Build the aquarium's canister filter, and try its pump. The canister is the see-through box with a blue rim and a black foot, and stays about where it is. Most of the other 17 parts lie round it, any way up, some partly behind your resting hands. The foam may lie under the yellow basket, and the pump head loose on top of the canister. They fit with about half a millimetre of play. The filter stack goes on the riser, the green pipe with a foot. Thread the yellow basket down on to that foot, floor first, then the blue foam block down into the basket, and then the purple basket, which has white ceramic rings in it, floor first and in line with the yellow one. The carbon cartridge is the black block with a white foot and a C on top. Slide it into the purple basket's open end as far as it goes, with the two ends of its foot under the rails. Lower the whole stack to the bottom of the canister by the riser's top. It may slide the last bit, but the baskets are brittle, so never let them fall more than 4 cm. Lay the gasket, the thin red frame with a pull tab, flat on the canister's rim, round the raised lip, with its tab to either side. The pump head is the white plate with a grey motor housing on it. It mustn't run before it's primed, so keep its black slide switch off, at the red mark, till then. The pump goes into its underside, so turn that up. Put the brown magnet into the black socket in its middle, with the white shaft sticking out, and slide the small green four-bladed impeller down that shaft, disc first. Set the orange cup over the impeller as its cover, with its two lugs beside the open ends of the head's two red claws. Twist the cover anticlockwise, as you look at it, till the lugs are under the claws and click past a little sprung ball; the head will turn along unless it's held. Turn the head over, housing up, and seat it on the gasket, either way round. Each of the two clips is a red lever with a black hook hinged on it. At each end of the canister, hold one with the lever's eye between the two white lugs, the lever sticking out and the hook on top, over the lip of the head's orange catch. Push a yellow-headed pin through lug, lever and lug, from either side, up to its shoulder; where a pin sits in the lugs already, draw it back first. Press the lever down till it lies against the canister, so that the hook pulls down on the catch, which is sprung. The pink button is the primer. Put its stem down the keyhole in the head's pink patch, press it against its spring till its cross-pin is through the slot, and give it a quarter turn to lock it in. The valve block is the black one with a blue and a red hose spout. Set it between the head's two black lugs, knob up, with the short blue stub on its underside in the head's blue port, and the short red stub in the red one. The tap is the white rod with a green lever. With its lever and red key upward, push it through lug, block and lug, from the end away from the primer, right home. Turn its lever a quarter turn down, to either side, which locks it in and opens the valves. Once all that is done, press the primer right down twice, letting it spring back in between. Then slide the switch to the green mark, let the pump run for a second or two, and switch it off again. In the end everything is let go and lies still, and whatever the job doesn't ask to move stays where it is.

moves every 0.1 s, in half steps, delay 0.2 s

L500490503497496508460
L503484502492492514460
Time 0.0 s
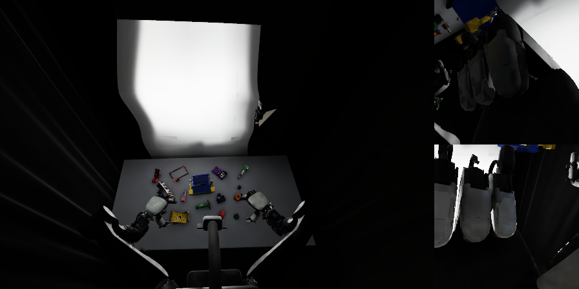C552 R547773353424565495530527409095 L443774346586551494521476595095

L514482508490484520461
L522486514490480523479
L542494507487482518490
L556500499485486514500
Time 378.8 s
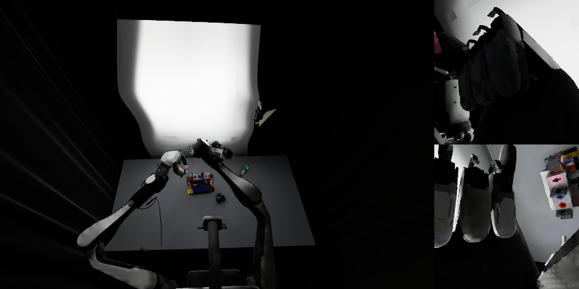C552 R514720393538582458497455411089 L467727392591540512491491599018

L570494518492496487490
L575502517492496484490
L559504512494498491490
L548524506496500495490
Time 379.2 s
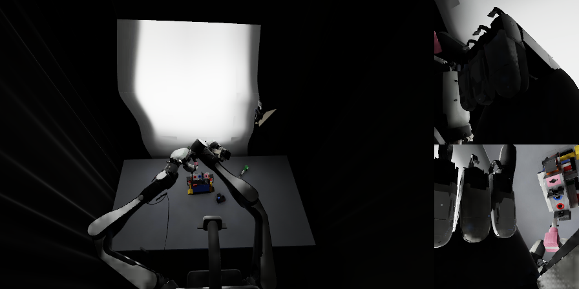C552 R513720393539582457497455411089 L478725395594531513488496599018

L540536507498498493490
L527540508
L515534504
L507530500
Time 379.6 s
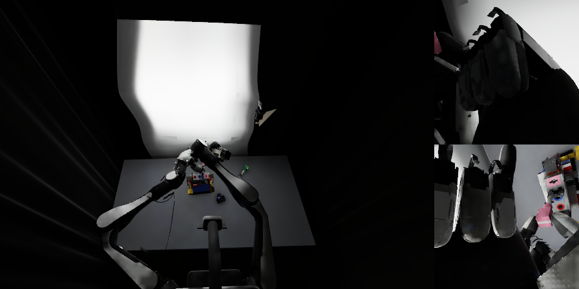C552 R513720393539582457497455411089 L487730396596526513486500599018

L500528500
L497524500
L499518502
L500516500
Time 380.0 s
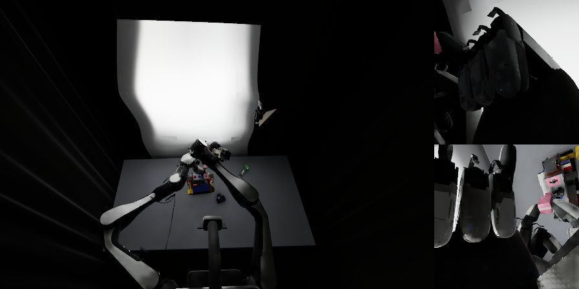C552 R513720393539582457497455411089 L489735396596526514486500599018

L500516500
L500516500
L500514500
L499508502
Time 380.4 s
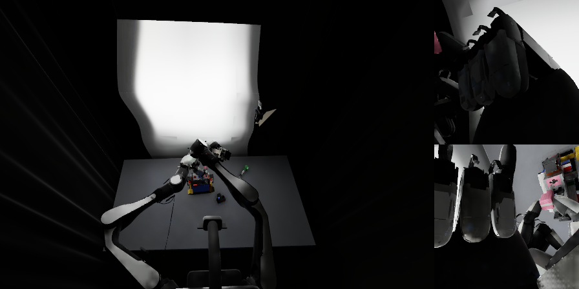C552 R513720393539582457497455411089 L489738396596526514486500599018

hold
hold
hold
hold
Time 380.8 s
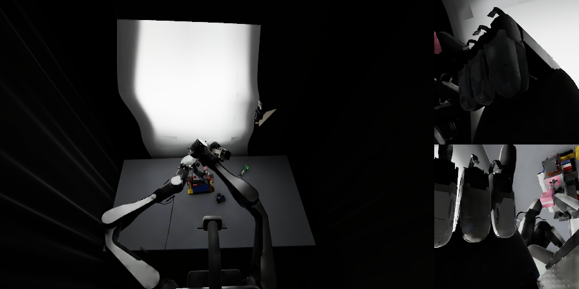C552 R513720393539582457497455411089 L489740396595527514486500599018

L505502496500500503490
L510502493501502506490
L510502493501502506490
L508500496
L504498498
hold
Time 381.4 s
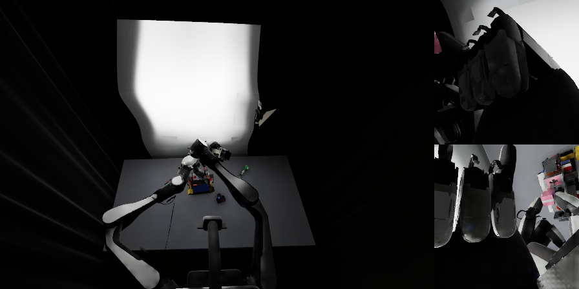C552 R513720393539582457497455411089 L489741396595530513487499599018

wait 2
L499504502
L498510503
L499512502
L501512498
L500510500
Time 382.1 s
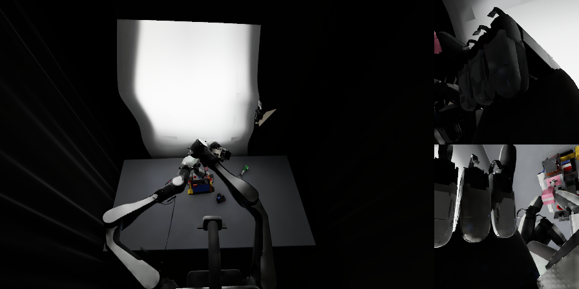C552 R513720393539582457497455411089 L490741396595529513487499599018

L500510500
L500510500
L500510500
L500510500
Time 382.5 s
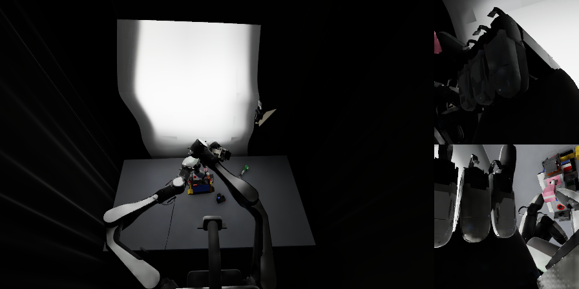C552 R513720393539582457497455411089 L490743396595529513487499599018

L497506500
L497504500
hold
hold
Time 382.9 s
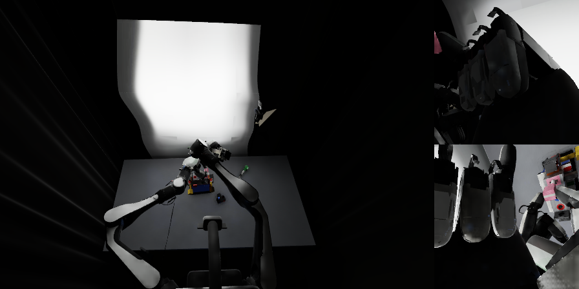C552 R513720393539582457497455411089 L490743396595529513487499599018

hold
L501506498
L502508497500498500490
L502512497500496500490
L501516498499494502490
L500514500499494502490
L499514502
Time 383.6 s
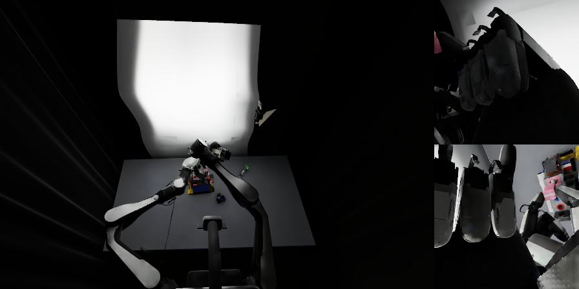C552 R513720393539582457497455411089 L490745396595529515485499599018

L498514503
L499510502
L500506500
hold
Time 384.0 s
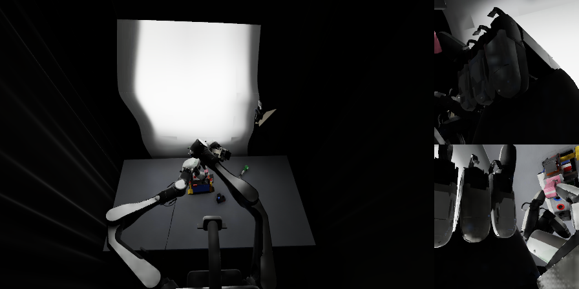C552 R513720393539582457497455411089 L490747396594529516483499599018

hold
L500502500500500500518
L500502500500500500518
L500502500500500500514
L500498500500500500508
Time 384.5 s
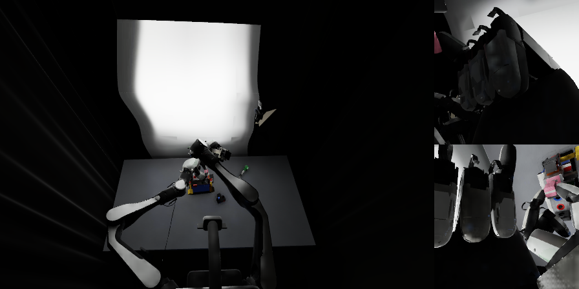C552 R513720393539582457497455411089 L490748396594529516483500599020

L502496501500500500506
L502496501500500500505
hold
hold
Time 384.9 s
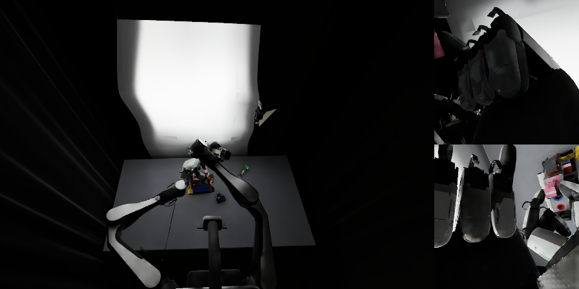C552 R513720393539582457497455411089 L490748395594530516483500599025

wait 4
R503512502497500510500 L490486497
R506526502494502521500 L479472494
R514538505491504531500 L468464496498498506517
R523544510491504536500 L464468495496494512517
R526548509491504538500 L476474492492494517514
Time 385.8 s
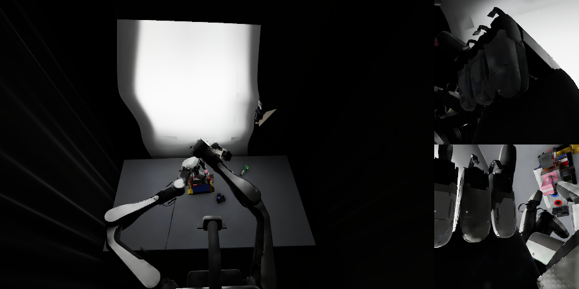C552 R512723393531584455501452412089 L488745395593532516484499599028

R527550508491506538500 L483482490489494522508
R527550508489504537500 L491488488485494524506
R527550508489504537500 L495494486484494528505
R527548508491506538500 L501496486484496528500
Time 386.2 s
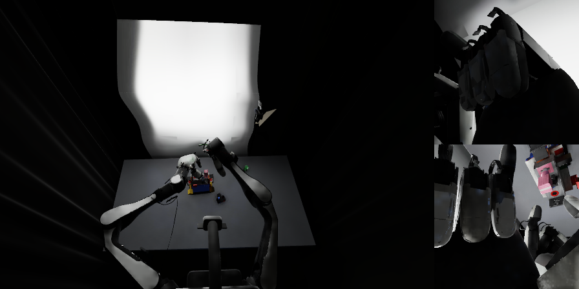C552 R515732393509585448512448416089 L482741394587547517480501598038

R528548509491508538500 L504496485483496530500
R528550509489508537500 L500494487484496531500
R527550508488508539500 L502494487484496531500
R529548512491510538500 L504496485486496532500
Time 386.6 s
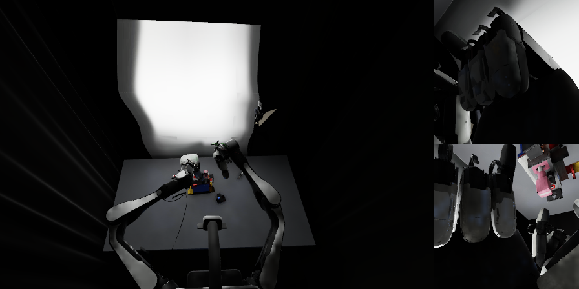C552 R517741394486580442526446420089 L481740391574566512478507597040

R529544515492512537500 L502496487487496530500
R526530512496510522500 L506496492491498518500
R520526510497508518500 L505496494492498514500
R511524508497504520500 L499498494492496517500
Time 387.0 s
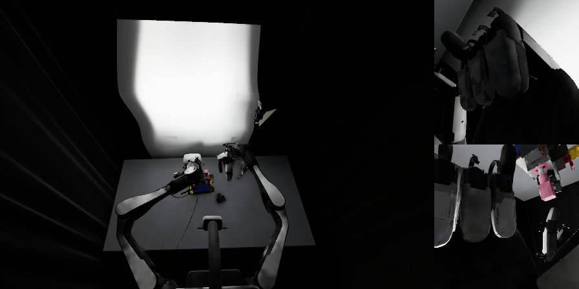C552 R521750395464569437536448422090 L480739389557582506474511596040

R507524508495504519500 L499498494492496517500
R510522507495506514500 L502498494495498514500
R505514506497504508500 L504498495497500508500
R500506503 L500498493494498515500
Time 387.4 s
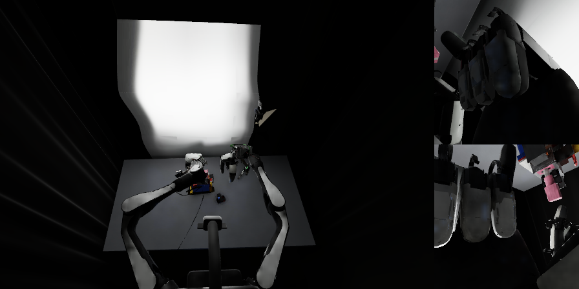C552 R522754396456564437541452423090 L480739388549587504471513595040

L496496489489496524500
L502496491491498518500
L504496491491498521500
L497496490488496529500
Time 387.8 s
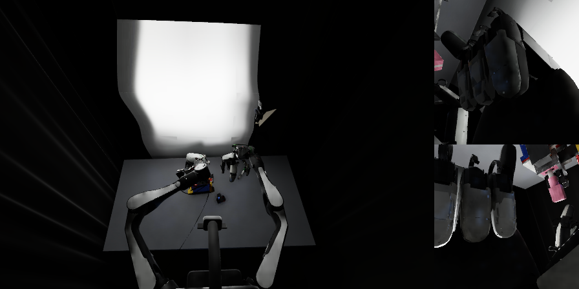C552 R523755396454562437541452423090 L478739387539592499468514594040

L500498493491496521500
L507500498497500508500
L504502498
hold
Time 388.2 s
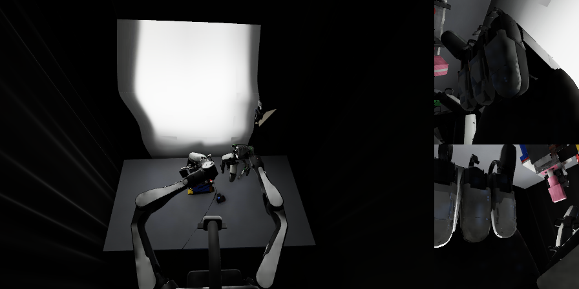C552 R522755396454562437541452423090 L479738385526596494465515593040

hold
L497502500
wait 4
L510504510503496492494
L523508523506494482494
L533512535511492476500
L540514540512492474500
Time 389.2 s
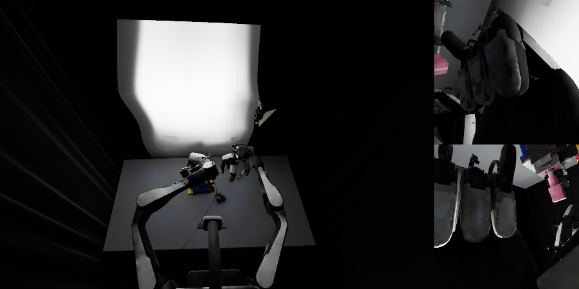C552 R522755396453562437541452423090 L480738386529596496463515592040

L527510528508496483500
L523512523505498486500
L523514523505496486500
L524516521507496488500
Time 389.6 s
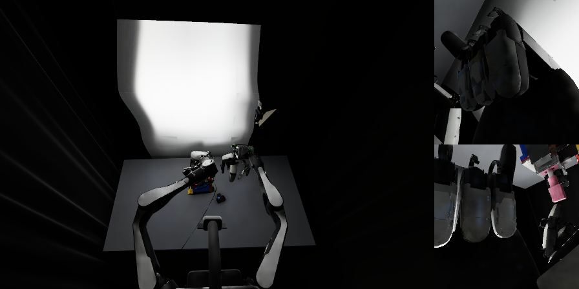C552 R522755396453562437541452423090 L485741392542591504461515591038

L519512515504498491500
L512512507
L510514503
L510516500
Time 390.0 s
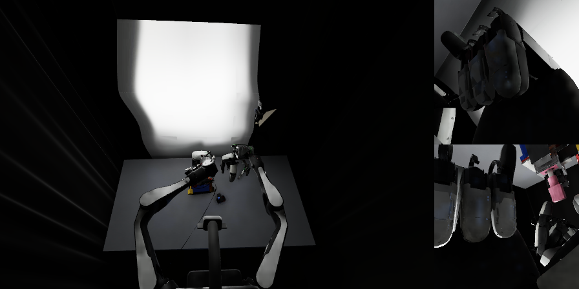C552 R522755396453562437541452423090 L488743396549587508459515590038

L510514500
L510512500
L507512500
L507508500500500500463
